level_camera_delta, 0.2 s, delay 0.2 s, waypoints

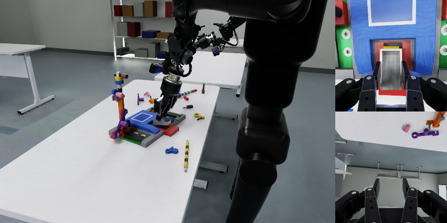R 66 236 1332, -88 46 11, -10 5 -99, 44. L -25 411 893, -28 96 5, 56 11 82, 34. Camera 470, 0 40 92, 100 0 0

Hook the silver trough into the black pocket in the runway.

R500500500500500500502 L500503500497501501466
